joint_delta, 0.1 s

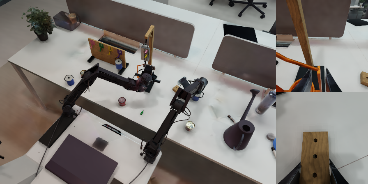R joints -8 143 119 -56 -40 -75, 526 -276 14, 20 61 -77, 94 -34 -2, 44. L joints -52 128 94 15 -59 -15, 464 -61 170, 97 12 -22, 12 -99 -3, 22. Camera -399 -448 1189, 53 30 -80, 49 -87 0

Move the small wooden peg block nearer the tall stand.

R504464477490502505456 L471469460489473480524
